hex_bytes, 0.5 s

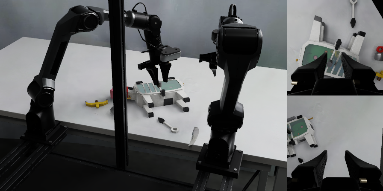R 266 557 1161, 7 88 47, 99 0 -15, 44. L 61 639 1265, 14 97 -21, -84 0 -55, 34. Camera 740, 0 49 87, 100 0 0

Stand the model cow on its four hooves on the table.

80080080080080080091769175F73C8E39263E0A63
